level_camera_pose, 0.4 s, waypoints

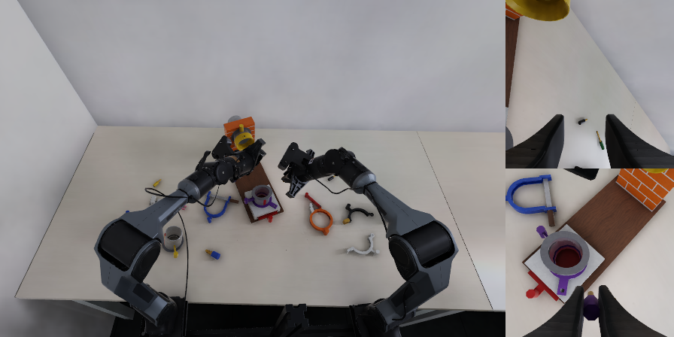R 103 740 479, -49 81 32, 45 -8 89, 10. L 15 699 527, 52 57 64, 54 -80 27, 31. Camera 929, 0 82 57, 100 0 0
R526685370451581532545492589010 L504675382552557564554420527031

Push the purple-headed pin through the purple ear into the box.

R519705365468593516543499590000 L493678386541551576572431508036
